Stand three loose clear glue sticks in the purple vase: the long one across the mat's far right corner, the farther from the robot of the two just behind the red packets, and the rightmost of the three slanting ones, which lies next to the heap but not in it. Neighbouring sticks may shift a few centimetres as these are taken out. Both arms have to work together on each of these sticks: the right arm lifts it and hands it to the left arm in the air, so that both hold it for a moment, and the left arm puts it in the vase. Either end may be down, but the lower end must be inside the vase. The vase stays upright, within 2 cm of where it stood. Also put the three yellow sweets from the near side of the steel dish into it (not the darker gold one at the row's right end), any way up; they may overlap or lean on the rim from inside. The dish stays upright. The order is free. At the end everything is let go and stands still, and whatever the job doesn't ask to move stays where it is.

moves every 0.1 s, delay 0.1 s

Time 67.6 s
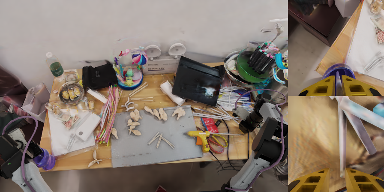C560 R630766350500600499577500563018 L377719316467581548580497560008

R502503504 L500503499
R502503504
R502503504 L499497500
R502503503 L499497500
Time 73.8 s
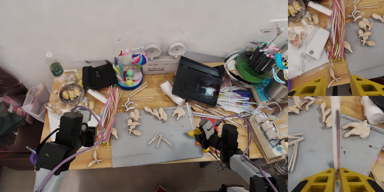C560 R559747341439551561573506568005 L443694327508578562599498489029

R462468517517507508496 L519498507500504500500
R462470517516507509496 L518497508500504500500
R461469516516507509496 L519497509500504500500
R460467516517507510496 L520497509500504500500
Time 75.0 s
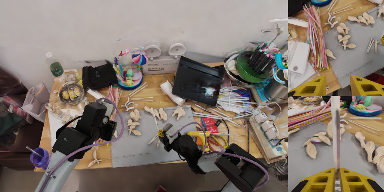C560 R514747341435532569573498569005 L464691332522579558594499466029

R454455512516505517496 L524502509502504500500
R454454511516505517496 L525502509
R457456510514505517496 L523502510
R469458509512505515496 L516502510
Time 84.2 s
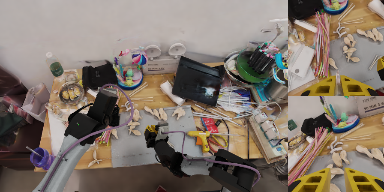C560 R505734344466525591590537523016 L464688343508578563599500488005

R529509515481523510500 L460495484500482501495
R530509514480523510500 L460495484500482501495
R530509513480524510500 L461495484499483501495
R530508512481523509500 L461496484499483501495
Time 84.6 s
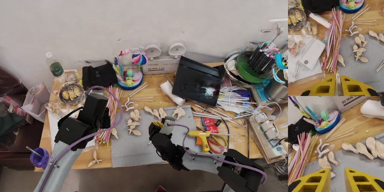C560 R512735349481539590588548498016 L453687340499577563600499503005

R530508511481523509500 L461497483499483501495
R531509509481523509500 L462497483499483501495
R529508508481522509500 L462496482499483501495
R528509507480521509500 L462496482499483501495
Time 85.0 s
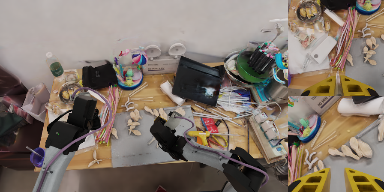C560 R520735354495553585579554471016 L443686337490577562598499518005

R527511507480521509500 L462496482499483501495
R527514506479520508500 L462496482499484501495
R526518505478520508500 L463497482499484501495
R526520504477520507500 L464497481499484501495
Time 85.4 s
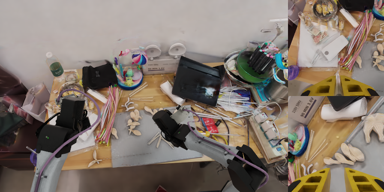C560 R527734358503566575565556448016 L432684333481578560595498533005

R526519503477520507500 L465497480499484501495
R525518503477520507500 L465498480499484501495
R526517502477520508500 L466498479498484501495
R525517501477520508500 L466499479498485501495
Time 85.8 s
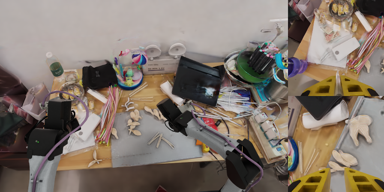C560 R534735363509579561548550428016 L421684330472578557589498546005

R525517500476519508500 L467498478498487501495
R524517499476519507500 L467498478499489501495
R524517499476519507500 L468498477499494501495
R524517498476519507500 L470500477
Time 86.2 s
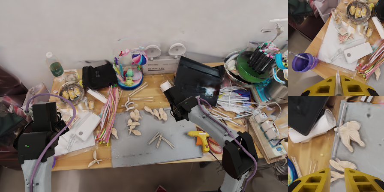C560 R541736367509589544528540413016 L409683325463578551580499560005

R524517497475519507500 L472499479
R523516496475519508500 L475499482500504500495
R522518495475519508500 L477499485500506500495
R521519492474519508500 L477499486501507500495
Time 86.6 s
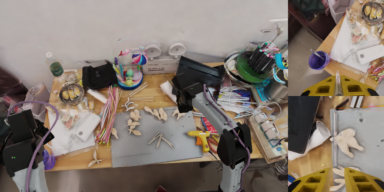C560 R547737372505596527508527404016 L398684316460578547576500565005

R521523492475519507500 L478499486501507500495
R521525492475518507500 L479498487502508501495
R516522488480513504500 L489497493502508501495
R514524488484508502500 L495497497502508501495
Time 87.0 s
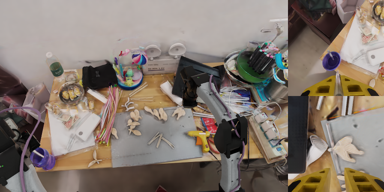C560 R553740375499599511489511401016 L387685310460579546575500566005

R512524487488504500500 L498496499502508501495
R511526491490503499500 L497497499502506500495
R511530492491502498500 L496497498502504500495
R512530493492501498500 L498497500502504500495
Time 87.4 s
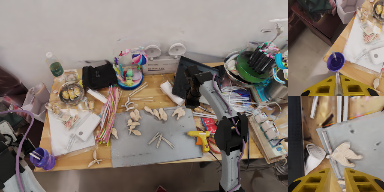C560 R556742375497600506485505401016 L385684308461579548578500563005

R512528494492501497500 L499498501502503500495
R510526495493500498500 L498498501502503500495
R509525495493500498500 L498498501
R509525494493500497500 L498498501
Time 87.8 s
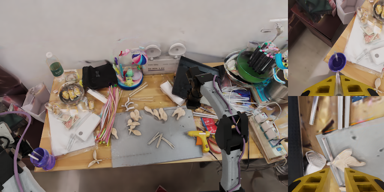C560 R558746375497600505484505401016 L384684307462578549579500562005

R510525494492500497500 L498499501
R508523493492500497500 L499499502
R508521492492500497500 L501498502
R506518491492500497500 L502498503
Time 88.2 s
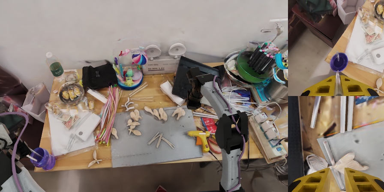C560 R559748376497600505484505401016 L383684307462578549579500561005

R506517491493500497500 L502498503
R506517490492500497500 L502498503
R506517490492500497500 L502498503
R506516490493500498500 L501498502
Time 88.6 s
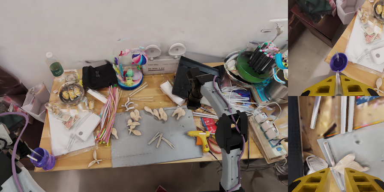C560 R559750376497600504484504401016 L383684307462578550580500561005

R505510492495500498500 L501498502
R504503494497500498500 L500498501
R502499497
hold
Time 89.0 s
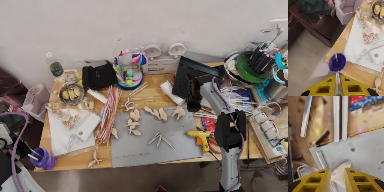C560 R561753374498600499484499401016 L383684307463578551580499560005

hold
hold
hold
hold
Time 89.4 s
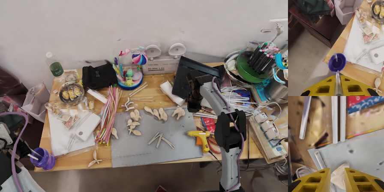C560 R561753374499600498484498401016 L383684307463578551580499560005

hold
hold
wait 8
R501505501 L493504508498500499495
R502510501500501501500 L486507515497499498495
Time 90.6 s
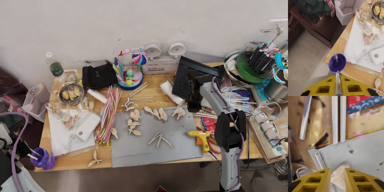C560 R561753374500600499484498401016 L383684307463578551580499560005

R503516501 L480511521496499497495
R504521499500502500500 L478514522495499497495
R504521499 L485522515497499498495
R503518500 L491529509
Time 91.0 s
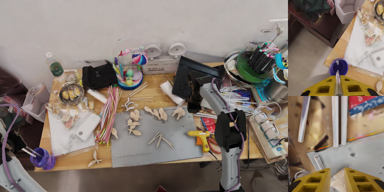C560 R561755374499600499483499401016 L377687312466581548580498560005

R502515502 L498538502
R502514501 L501541499
R502515500 L501538499501498502495
R502516499 L500537500502498503495
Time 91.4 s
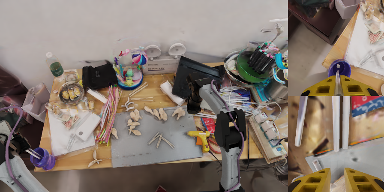C560 R562759374499600500483500401016 L376701314469583546580497560005

R502515499 L499535500502498503495
R503514498 L499531500502498503495
R503513499 L499524500502499503495
R503511498 L499514500502498503495
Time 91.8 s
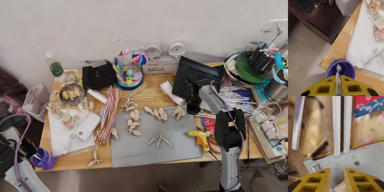C560 R562761374499600500483500401016 L376713313469583546580497560005

R502510498 L500512499501499503495
R502510498 L501512499
R502510498 L502514497
R502510498 L502514497
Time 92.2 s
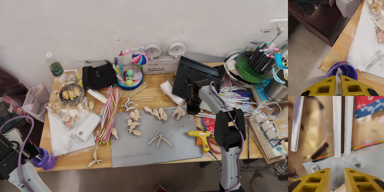C560 R562762374499600500483500401016 L376716314467582547580498560005

R502510497 L502513497
R502510497 L503513496
R502510497 L503513496
R502510497 L503512496
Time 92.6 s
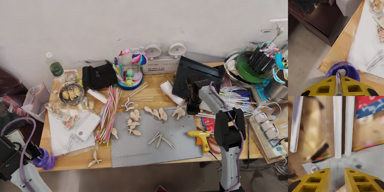C560 R562762374499600500483500401016 L376720314467582548580498560005

R502510497 L502508496
R502509497 L502506497
R502508497 L503504497
R502508497 L503505496
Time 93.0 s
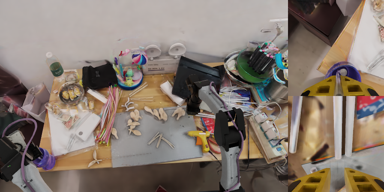C560 R562763374499600500483500401016 L376721314467581548580498560005

R502507497 L503505496
R502505499 L503505496
R501502500 L503504496
L502503498
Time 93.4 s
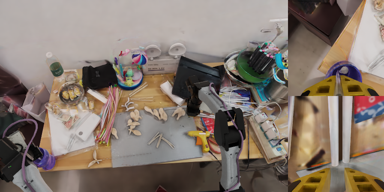C560 R562765374499600499483499402016 L376721313466581547580499560005

L502502499
L502501500
hold
R504499499 L501500500500499499517
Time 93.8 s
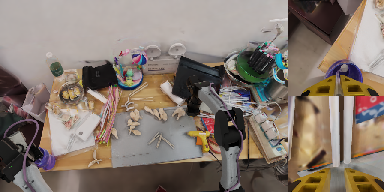C560 R562765374499600499482499402016 L376722313466582547580499560005

R507499499 L500500500500499499517
R511498500 L500501499500500499514
R512498500
R512497500
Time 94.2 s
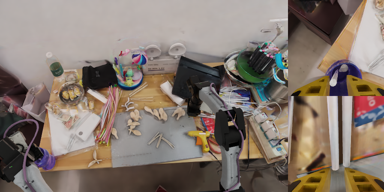C560 R563765374499600499481498402016 L377722313466582547580499561020

R512498499
R513498499
R513497499
R512498498
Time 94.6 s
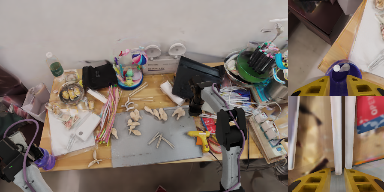C560 R565765374498600499481498402016 L377722313466582547580499561020

R510499498
R507500498
R507501498
R507500498
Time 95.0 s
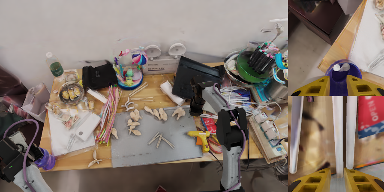C560 R566766374498600499480499402016 L377722313466582546580499561020

R507500498
R507500498
R507501498
R507501498
R507500498
R507500498
R507500498
R507499498
R507497498
R507497498
R507498498
R507499498
R507501498
R507501498
R507501498
R507501498
R507501498
R507501498
R507501498
R507501498
R507501498
R507501498500498498491
R507501498500498498491
R507501499
